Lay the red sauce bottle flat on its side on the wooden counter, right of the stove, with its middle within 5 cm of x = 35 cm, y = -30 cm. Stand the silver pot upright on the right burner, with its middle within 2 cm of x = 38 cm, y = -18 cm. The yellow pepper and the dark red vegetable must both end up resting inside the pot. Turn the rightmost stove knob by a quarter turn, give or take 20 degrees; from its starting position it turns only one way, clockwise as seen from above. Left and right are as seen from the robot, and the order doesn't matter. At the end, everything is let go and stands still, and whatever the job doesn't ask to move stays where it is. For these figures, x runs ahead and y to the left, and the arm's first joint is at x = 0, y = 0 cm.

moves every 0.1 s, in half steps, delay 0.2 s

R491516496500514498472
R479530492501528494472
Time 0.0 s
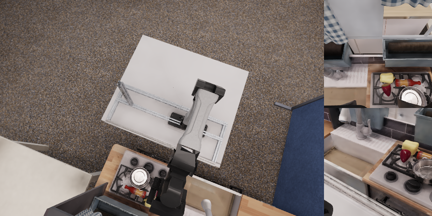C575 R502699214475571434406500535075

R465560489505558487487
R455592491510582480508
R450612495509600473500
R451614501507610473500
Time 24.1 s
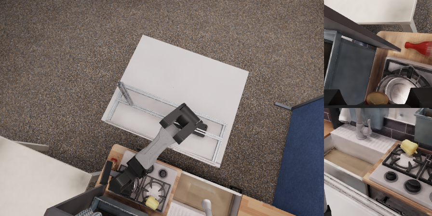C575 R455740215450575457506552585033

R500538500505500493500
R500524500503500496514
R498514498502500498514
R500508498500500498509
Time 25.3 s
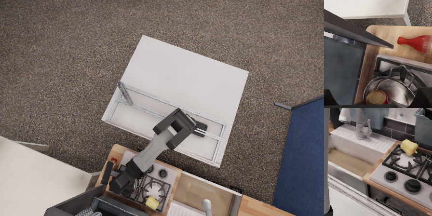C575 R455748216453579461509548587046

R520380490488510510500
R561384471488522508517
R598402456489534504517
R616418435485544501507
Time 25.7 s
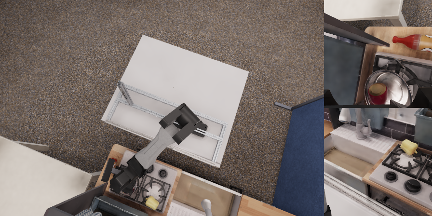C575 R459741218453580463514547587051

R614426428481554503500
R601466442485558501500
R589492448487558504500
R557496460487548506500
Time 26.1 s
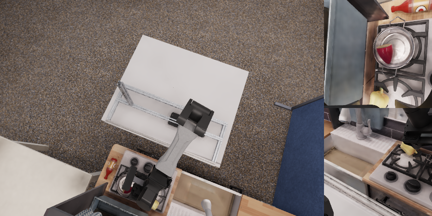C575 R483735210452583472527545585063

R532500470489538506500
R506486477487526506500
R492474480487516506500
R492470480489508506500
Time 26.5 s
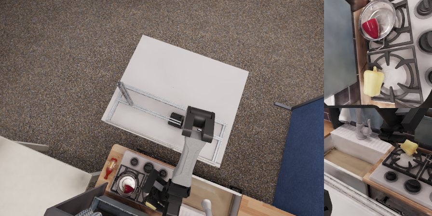C575 R495739206447583482543544579063

R496472481493504505500
R497474481493502505500
R497474481493500503500
R501480486
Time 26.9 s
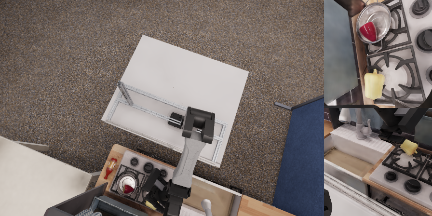C575 R494738206445582483547547575063

R502486490
R503492496
R502494498
hold
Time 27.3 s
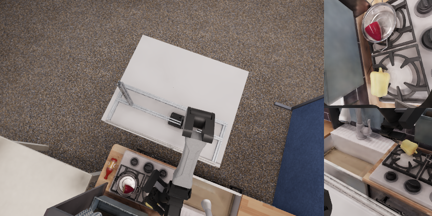C575 R494736204444581482547549574063

hold
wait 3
R483518495500500498500
R467540490503500496500
R461564489505500495500
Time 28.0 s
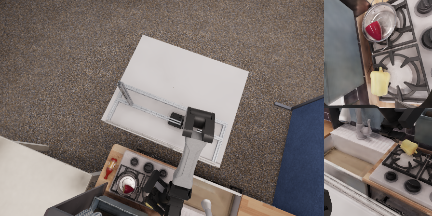C575 R494736204444581481546549574063

R462584497512500492500
R477578502512498492500
R487564504510496492500
R493542503507496493500
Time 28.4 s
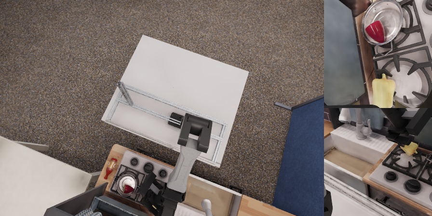C575 R488743201444581483548548573063

R497530507505498495500
R497522506503498494495
R497518506503500496495
R497518506503500496490
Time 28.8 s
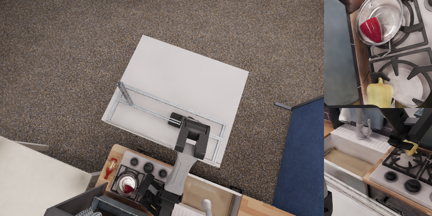C575 R487747201445582484548546575061

R497518506503500496490
R497518506503500496490
R499514506503498496490
R501510504502498498495
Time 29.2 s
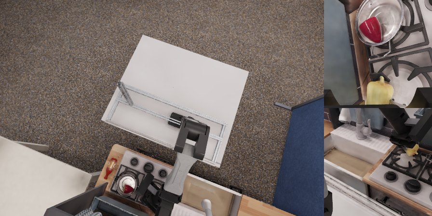C575 R487748201446583484548546575044

R503508505502500498490
R503508507502500498495
R503508505502500498495
R501476504496500501495
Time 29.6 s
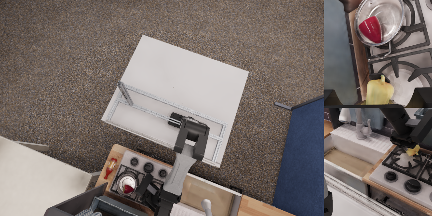C575 R487748201446583484548545575039

R502444502489500504505
R476414520497486506500
R448388539504472509500
R404392565517450518490
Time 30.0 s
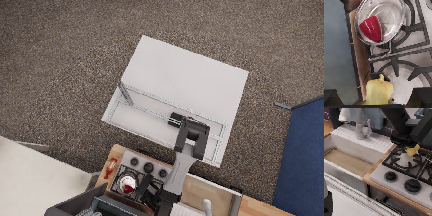C575 R487747201447583483548545575032

R383400571522430523490
R380440575528418526490
R500500500500500500492
R500500500500500500491
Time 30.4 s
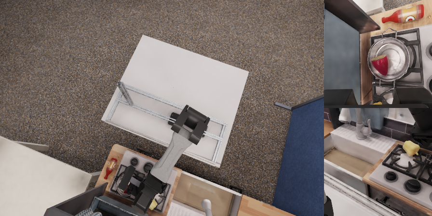C575 R470737214447583482532539586018

R510496488494506499500
R482490509497502504495
R488490510499502504495
R500490500
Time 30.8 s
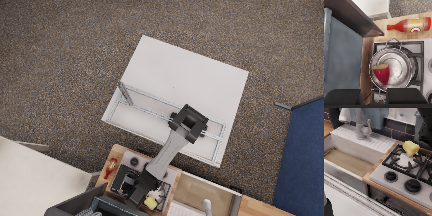C575 R468737215448583480528538588003

R500490500
R502490500
R522472480489512496540
R542454459478526488540
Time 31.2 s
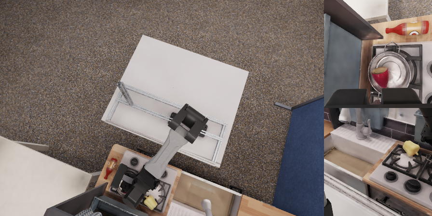C575 R467737215448583481528538588000

R579460450463550472540
R602462436448570464535
R590470444451568468517
R571482457461558472506
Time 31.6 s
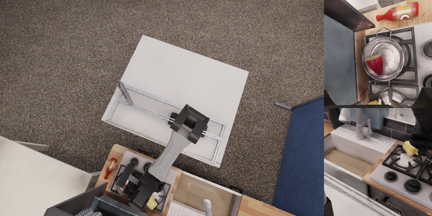C575 R476737213454587483542538582055

R540494481475540481500
R521496498486526489500
R509492504493516495500
R506490503494510497500
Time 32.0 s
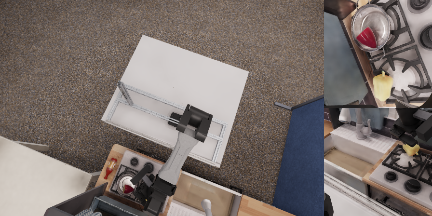C575 R486736206460589478565544562065

R508488502496506499500
R507488503
R507490503
R504494503
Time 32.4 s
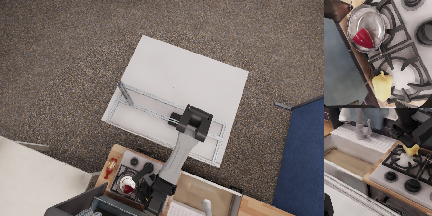C575 R487736206460589478568545558065

hold
R501504504
hold
hold
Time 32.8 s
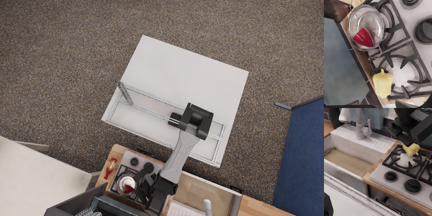C575 R487735206460589477569545557065

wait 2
R493516495502498500500
R487534491504498503500
R482558486507496503500
R478584488516494503500
R482592497518496499500
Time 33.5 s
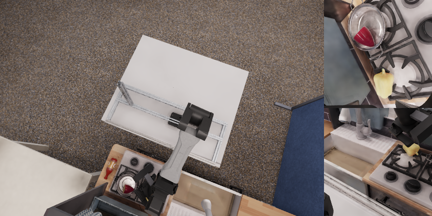C575 R486735205459588476568547556065

R484582501517496497500
R486560499511498498500
R486550499508498500500
R487536502506498499500
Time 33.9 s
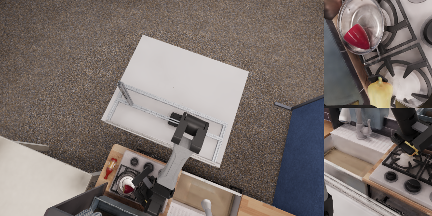C575 R485746203460589481567543560065

R489530504506500499500
R491526506506500499500
R489524506
R491524506
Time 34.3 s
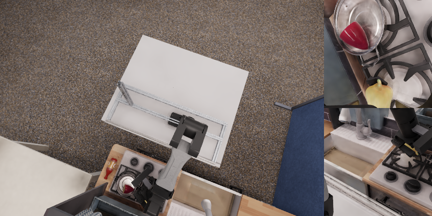C575 R485748202460589481567543561065

R489524504
R491520504504500499495
R494510501502500500495
R496500497500500500490
R498498498500500500490
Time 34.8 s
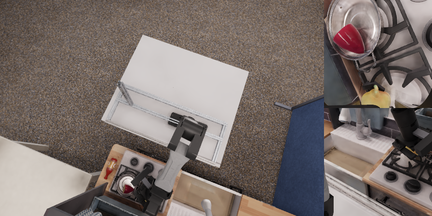C575 R484751203460590484567541562060

R498498498500500500490
R498498498500500500490
R498498498500500500495
R499498496498500500490
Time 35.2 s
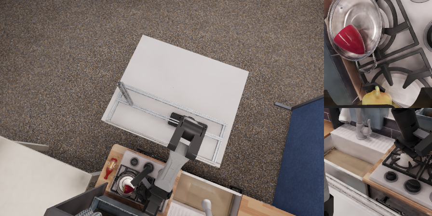C575 R483751203460590484567541562048

R498498498498500500495
R500498498500500500495
R494454487491500504495
R488410475480500508505
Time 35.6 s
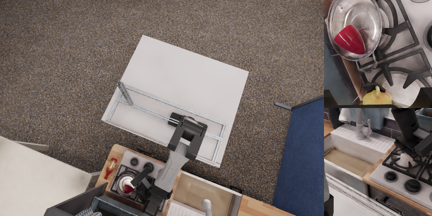C575 R483751203460590484567541562046

R469372492486490508500
R449338511491482506500
R409358538497470504500
R389400560506458501500
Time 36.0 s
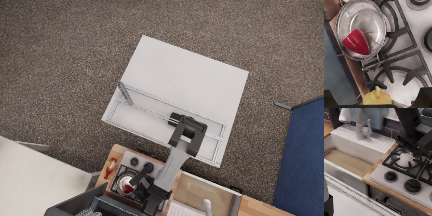C575 R482744205461591485567539564046

R389458579513452498500
R399498578517448497500
R449540553516454493500
R492560533514460490500
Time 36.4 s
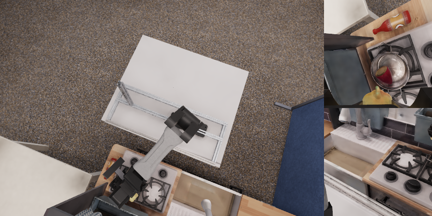C575 R460730218462591484559537571046

R515538509505472493500
R521520498501480496500
R521512496501488496500
R519510497499492496500
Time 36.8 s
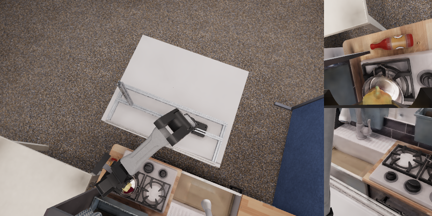C575 R454737224467593485549530582046

R519508497499496496500
R519508497
R515506497
R507500497
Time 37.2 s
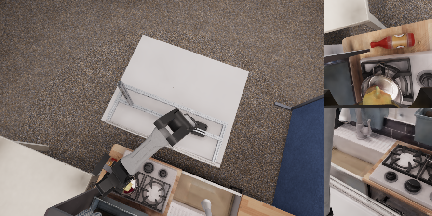C575 R455738224468594485546529584046

R503498496
R502496498
R502496498
R500496498
